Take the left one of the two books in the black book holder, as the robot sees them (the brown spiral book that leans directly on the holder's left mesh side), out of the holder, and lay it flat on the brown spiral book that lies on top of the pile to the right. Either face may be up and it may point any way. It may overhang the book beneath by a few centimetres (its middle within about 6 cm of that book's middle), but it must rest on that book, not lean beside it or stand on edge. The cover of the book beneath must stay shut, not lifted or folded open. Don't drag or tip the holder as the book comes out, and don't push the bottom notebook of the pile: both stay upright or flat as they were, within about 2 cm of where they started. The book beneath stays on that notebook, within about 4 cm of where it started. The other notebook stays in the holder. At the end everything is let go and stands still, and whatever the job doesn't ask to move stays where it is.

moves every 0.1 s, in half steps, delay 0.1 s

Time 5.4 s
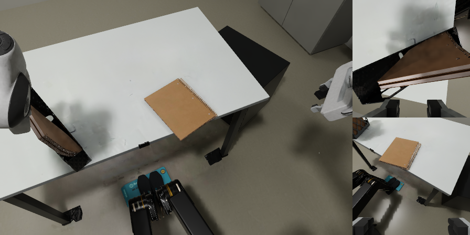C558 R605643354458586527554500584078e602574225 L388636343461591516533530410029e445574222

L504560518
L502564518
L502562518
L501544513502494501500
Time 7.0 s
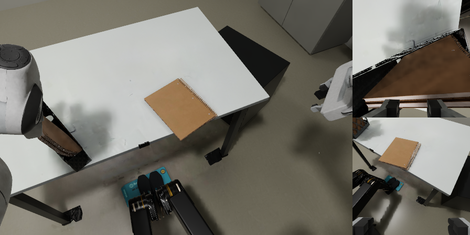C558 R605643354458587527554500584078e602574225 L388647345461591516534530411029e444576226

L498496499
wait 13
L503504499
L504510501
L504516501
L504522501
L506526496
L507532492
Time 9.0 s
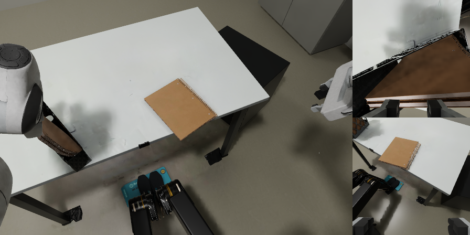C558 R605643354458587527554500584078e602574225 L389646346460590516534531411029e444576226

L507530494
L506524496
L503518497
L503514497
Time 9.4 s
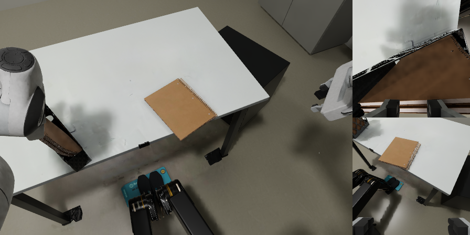C558 R605643354458587527554500584078e602574225 L389649345460591515534530411029e444576226

L503514499
L503514499
L503512499
L501512496
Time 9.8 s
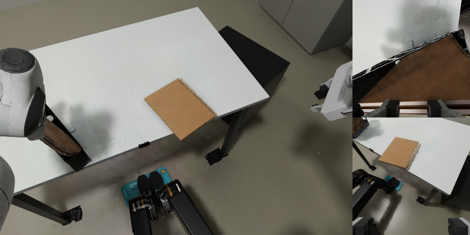C558 R605643354458587527554500584078e602574225 L389649345460590516534530411029e444576226

L501512496
L501512496
L505514498
L510516502499496497500
L517514506503492497500
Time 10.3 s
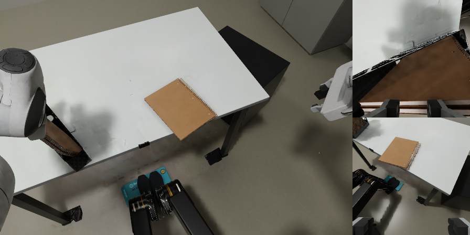C558 R605643354458587527554500584078e602574225 L389649345460590516534531411029e445576226

L524514511505486493500
L524514509510476491500
L523516506514468486500
L515516499519456483500
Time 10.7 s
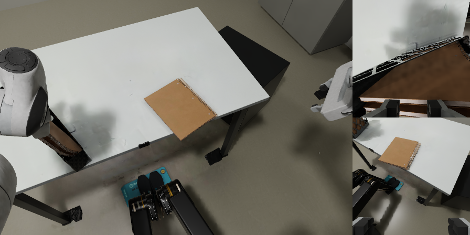C558 R605643354458587527554500584078e602574225 L391648346460590518542535416029e445576226

L509516493522448480500
L503516486526438475500
L501516481530432471500
L498518476533428467500
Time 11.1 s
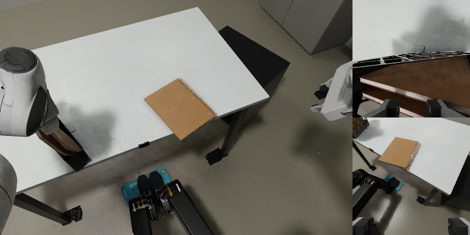C558 R605643354458587527554500584078e602574225 L391648347461590519564541435029e445576226

L498520471536424466500
L498520470537422464500
L502522467537420463500
L504524465536420460500
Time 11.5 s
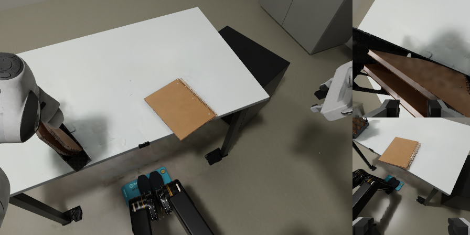C558 R605643354458587527554500584078e602574225 L389648344466591522588540474029e445575223

L507526464534420459500
L511528466532422459500
L512532466528424457500
L517534466526428458500
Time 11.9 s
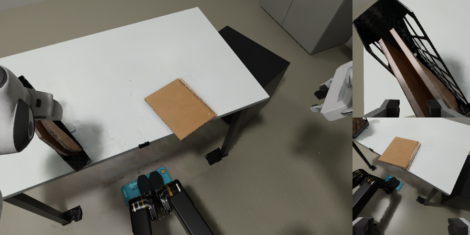C558 R605643354458587527554500584078e602574225 L388649340471592528595524519029e445573220

L521536467521430459500
L518540479518440462500
L513534494517448466500
L505518508514462473500
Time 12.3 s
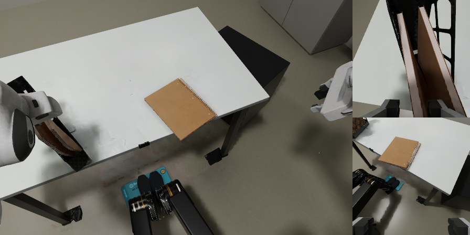C558 R605643354458587527554500584078e602574225 L389654337478593529585504553029e445573219

L498510516509474480500
L498504518505486487500
L498502518503492491500
L498500518503496492500
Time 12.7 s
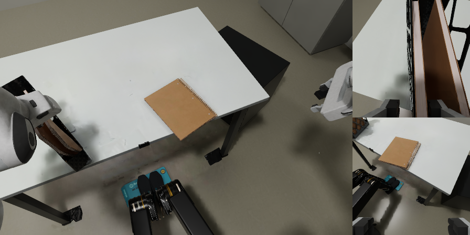C558 R605643354458587527554500584078e602574225 L390657336481594530577495564029e445573219

L498498518502498494500
L498496518502500494500
L498496518502500494500
L498496518
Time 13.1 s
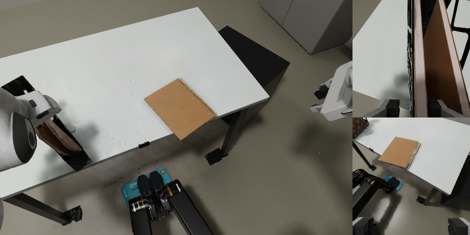C558 R605643354458587527554500584078e602574225 L390657336482594530576493565029e445573219

L496498516
L498498510
L499500504
hold
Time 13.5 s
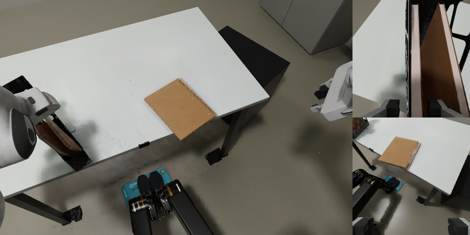C558 R605643354458587527554500584078e602574225 L389657339483593531575492565029e445574221

L501498496
L502498494
L502498494
L501498496
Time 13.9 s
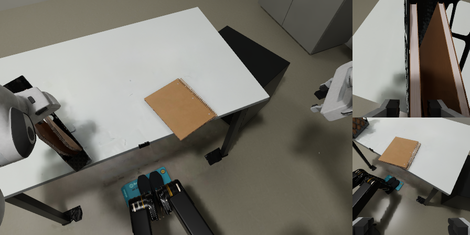C558 R605643354458587527554500584078e602574225 L389657339484594531576492564029e444574221

L501498496
L501498496
L501498496
L501498496
L501498496
L501498496
L503498497
L503498497
L503498497
L501498496
L501480496
L501462496
L501436498496516505500
L502414501490530511500
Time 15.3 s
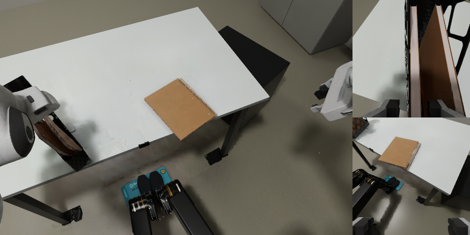C558 R605643354458587527554500584078e602574225 L390654338484594530577492564029e445573220

L499420502483546517500
L497434503479556522500
L492458504477564528500
L490474505474566529500
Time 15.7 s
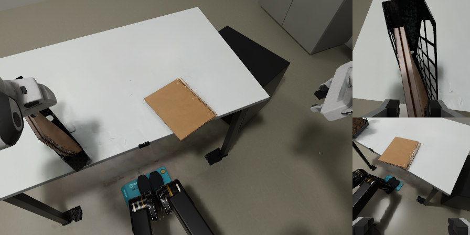C558 R605643354458587527554500584078e602574225 L391642338485595528590501544029e446572217

L489484507474566531500
L487488506474566531500
L486488510474566531500
L486490510474568531500
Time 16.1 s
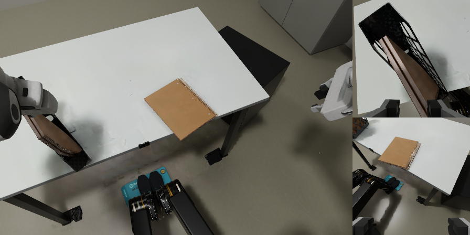C558 R605643354458587527554500584078e602574225 L392639337482596522598516509029e446572216

L483492511474568531500
L483494513474568531500
L483496513474566531500
L483496513474566531500
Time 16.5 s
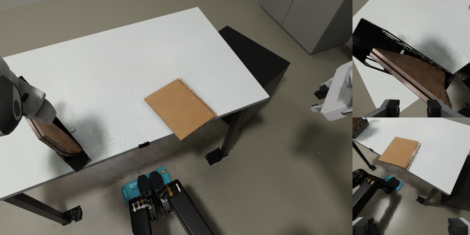C558 R605643354458587527554500584078e602574225 L392637337478596518592527472029e447572217

L484498515474566531500
L484498515474566531500
L484498515474568531500
L484498515474568531500
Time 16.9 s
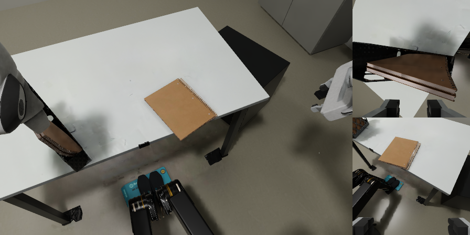C558 R605643354458587527554500584078e602574225 L392635337471595516572532439029e447572217

L483498513476560530500
L483498513480552527500
L485498512485540522500
L485500512489532519500
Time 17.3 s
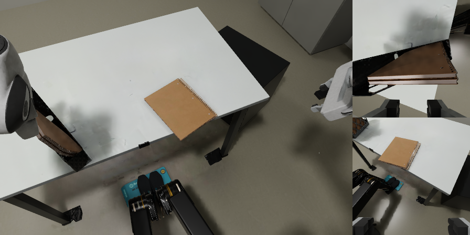C558 R605643354458587527554500584078e602574225 L392635337466593515546530416029e447572217

L485500512494520515500
L485500512498510512500
L486502510501504509500
L486502510501502509500
